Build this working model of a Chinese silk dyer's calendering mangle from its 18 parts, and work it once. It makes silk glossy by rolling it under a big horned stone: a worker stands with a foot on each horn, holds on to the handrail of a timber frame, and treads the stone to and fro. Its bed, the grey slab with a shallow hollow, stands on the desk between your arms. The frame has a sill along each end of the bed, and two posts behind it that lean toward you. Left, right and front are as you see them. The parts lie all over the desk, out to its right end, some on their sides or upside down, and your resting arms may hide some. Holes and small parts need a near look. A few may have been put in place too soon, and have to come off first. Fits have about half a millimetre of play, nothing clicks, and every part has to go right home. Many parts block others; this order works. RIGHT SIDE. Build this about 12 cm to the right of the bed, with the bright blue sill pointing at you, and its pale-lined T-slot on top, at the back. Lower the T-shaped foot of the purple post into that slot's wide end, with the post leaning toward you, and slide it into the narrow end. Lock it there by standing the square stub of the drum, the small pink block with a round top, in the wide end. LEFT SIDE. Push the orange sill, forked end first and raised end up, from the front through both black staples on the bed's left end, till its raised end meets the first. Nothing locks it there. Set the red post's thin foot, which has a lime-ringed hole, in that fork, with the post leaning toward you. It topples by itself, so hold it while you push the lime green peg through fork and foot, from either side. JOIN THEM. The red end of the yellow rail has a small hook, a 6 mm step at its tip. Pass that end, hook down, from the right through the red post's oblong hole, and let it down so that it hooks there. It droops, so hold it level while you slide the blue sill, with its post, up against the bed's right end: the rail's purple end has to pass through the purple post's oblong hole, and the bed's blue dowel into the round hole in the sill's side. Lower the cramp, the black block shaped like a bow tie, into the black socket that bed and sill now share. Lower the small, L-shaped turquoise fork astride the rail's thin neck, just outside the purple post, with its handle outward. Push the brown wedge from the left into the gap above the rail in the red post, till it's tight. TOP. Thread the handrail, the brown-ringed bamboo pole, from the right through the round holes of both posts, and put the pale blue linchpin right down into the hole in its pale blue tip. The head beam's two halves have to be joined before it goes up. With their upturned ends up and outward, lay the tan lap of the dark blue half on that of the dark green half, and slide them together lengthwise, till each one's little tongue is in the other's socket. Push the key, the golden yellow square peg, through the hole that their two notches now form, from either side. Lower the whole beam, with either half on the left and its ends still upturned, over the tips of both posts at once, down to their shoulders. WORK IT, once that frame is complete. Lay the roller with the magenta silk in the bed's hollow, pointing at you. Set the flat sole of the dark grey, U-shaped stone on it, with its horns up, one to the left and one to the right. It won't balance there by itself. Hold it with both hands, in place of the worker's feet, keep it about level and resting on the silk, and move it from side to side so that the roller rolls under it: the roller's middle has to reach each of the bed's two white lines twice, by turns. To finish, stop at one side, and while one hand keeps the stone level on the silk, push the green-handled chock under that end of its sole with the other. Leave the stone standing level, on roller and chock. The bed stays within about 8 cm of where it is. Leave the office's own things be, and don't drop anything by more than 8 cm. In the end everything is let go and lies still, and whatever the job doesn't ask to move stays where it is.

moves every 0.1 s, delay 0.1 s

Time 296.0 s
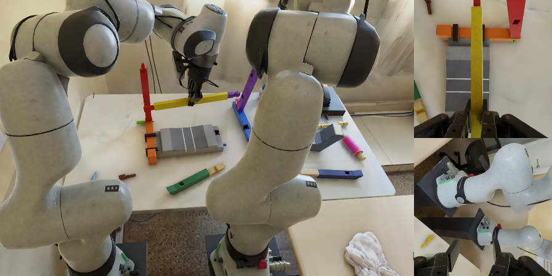C548 R560638409457548424466413465049e550564365 L500682460482598498478498598015e443575371

L517532535
L515530534500500503490
L513530531500500503490e521534530
L511529528500501504490e521532525
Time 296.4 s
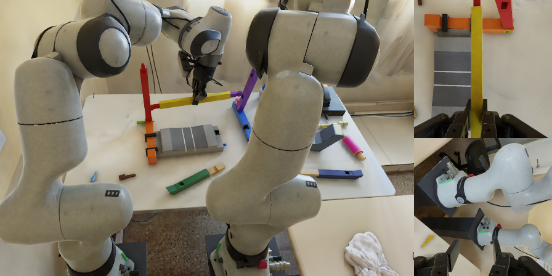C548 R560638409457548424466413465049e550564365 L503687467481598496478499598015e446583381

L509527525501502504490
L508525521500503503490
L506522517500503502490
L502521515500502502490
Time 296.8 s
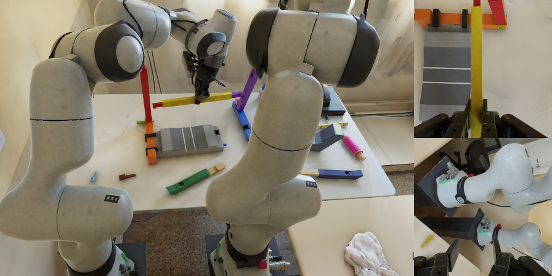C548 R560638409457548424466413465049e550564365 L505691472477597496478499598015e451588385

L498521513500502502490
L497522512500503502490
L496522512500503502490
L497522511501503502490e508514509
